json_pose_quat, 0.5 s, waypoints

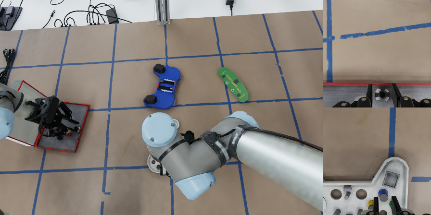R 329 17 60, 0 0 -100, -100 -1 0, 21. L 470 358 41, -7 -49 -87, -99 15 0, 29. Camera 171 -12 823, 42 4 -91, -3 -100 -6
{"right": {"position": [0.329, 0.017, 0.060], "rotation": [0.000, 0.711, -0.703, 0.000], "gripper": 0.021}, "left": {"position": [0.470, 0.358, 0.041], "rotation": [0.195, 0.630, -0.732, 0.169], "gripper": 0.029}}

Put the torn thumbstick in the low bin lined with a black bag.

{"right": {"rotation": [0.000, 0.710, -0.705, 0.000]}, "left": {"position": [0.468, 0.354, 0.033], "rotation": [0.197, 0.632, -0.731, 0.168], "gripper": 0.030}}
